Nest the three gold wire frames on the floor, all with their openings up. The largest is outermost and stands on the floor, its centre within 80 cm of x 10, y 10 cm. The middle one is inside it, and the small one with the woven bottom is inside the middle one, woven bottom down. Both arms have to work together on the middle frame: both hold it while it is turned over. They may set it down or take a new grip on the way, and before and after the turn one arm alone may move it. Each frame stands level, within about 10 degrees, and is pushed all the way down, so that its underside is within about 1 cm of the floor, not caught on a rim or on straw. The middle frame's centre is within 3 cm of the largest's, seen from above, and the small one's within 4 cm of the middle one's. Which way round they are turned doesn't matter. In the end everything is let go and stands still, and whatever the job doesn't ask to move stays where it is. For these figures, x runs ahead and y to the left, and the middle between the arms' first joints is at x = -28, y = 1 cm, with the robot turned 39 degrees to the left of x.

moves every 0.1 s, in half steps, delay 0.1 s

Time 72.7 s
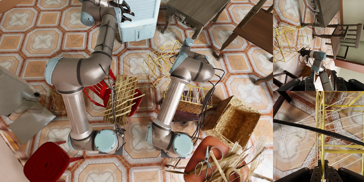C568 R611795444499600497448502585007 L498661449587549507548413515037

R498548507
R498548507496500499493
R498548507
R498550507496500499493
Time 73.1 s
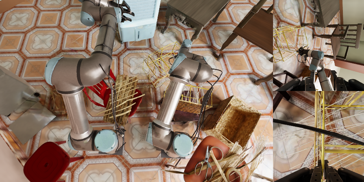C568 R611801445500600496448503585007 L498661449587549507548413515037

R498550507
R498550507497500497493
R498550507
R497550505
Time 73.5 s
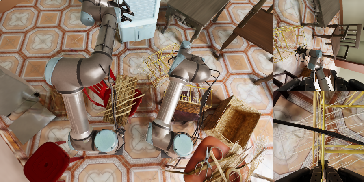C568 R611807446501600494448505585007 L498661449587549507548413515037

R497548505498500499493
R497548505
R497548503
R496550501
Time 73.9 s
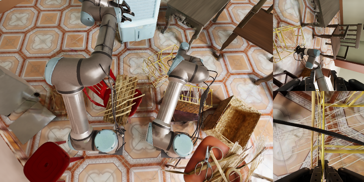C568 R611812446501600494448506585007 L498661449587549507548413515037

R496550501
R498548501
R498544501
R498538501
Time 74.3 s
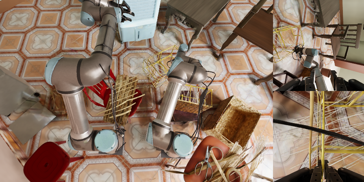C568 R611818446501600493448506585007 L498661449587549507548413515037

R498532501
R498524501
R498518501
R498512501499500498514
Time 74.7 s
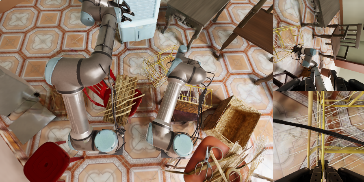C568 R611822446501600493448506585007 L498661449587549507548413515037

R498506501499500498508
R498504501499500498508
R497502503500500500508
R496496501500500500505
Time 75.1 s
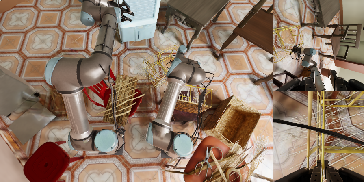C568 R611823446502600493448507585018 L498661449587549507548413515037

R496492501
R498466501
R498440501
R498400501
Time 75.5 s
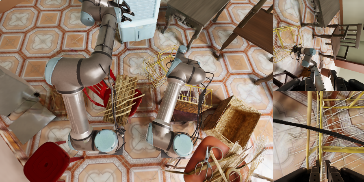C568 R611821446502600493448507585015 L498661449587549507548413515037

R498368501
R498360499500500500507
R498360499500500500507
R499386498500500500525
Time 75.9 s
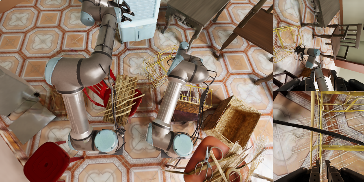C568 R611806447502600493448507585015 L498661449587549507548413515037

R499410498500500500525
R499440498500500500522
R499462498500500500518
R499478498500500500510
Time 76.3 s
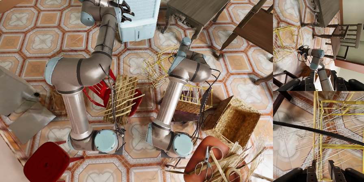C568 R611797447502600493448507585040 L498661449587549507548413515037

R499488498
R499494498
hold
hold
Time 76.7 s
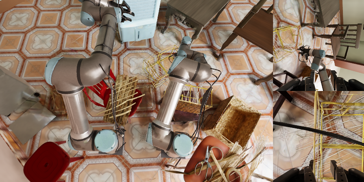C568 R611795446502600493448507585040 L498661449587549507548413515037

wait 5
R501494489494504502500
R501486475490506501500
R503462443478514503500
R507438412468520504500
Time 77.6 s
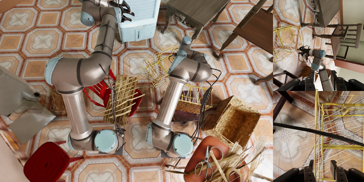C568 R610795444501600490449509586040 L498661449587549507548413515037

R509414386457526503500
R510402367449530503500
R511394357442530503500
R511388350440530503500
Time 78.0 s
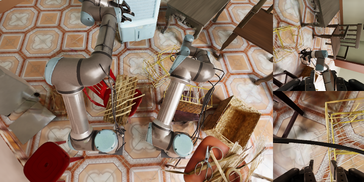C568 R611785431498596472458524588040 L498661449587549507548413515037

R510410388454524501500
R509406386454522501500
R510404382452522500500
R512394369448522499500
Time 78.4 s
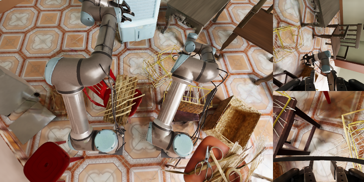C568 R612775416493588453467542584040 L498661449587549507548413515037

R515386356443524497500
R512408388455518497500
R513406385453518496500
R513402383451518496500
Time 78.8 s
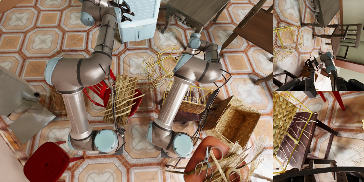C568 R614763400489576436475560576040 L498661449587549507548413515037

R512398375446518495500
R512392369439518493500
R512396373437518492500
R511402379437518492500
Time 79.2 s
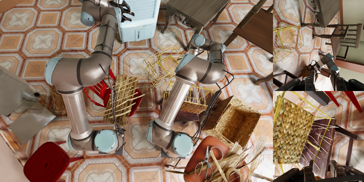C568 R615752385485559421481577561040 L498661449587549507548413515037

R508414395436520490500
R506428408436520490500
R501444429436522490500
R498456444436522490500
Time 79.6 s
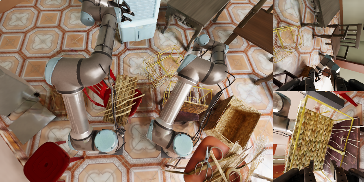C568 R616742373480538410489591540040 L498661449587549507548413515037

R497470463452518492500
R492480475452518492500
R489486485452520492500
R484488488453520491500
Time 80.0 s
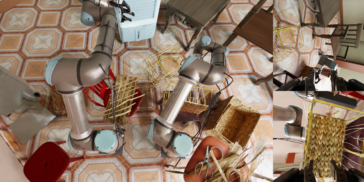C568 R615738368473518405495598520040 L498661449587549507548413515037

R483488491458520492500
R483486491464518492500
R485488492475514495500
R486478481484508496500
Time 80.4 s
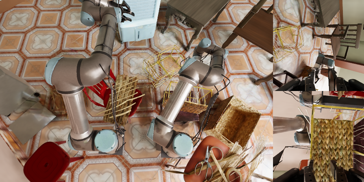C568 R613737367466503406499600504040 L498661449587549507548413515037

R485466471491506499500
R487466471
R487466472
R492476481
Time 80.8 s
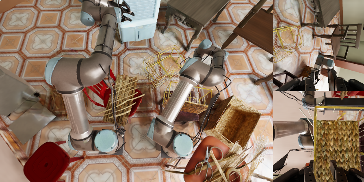C568 R612734364464500407500600500040 L498661449587549507548413515037

R495484489
R496490495
R497494497
R498494499
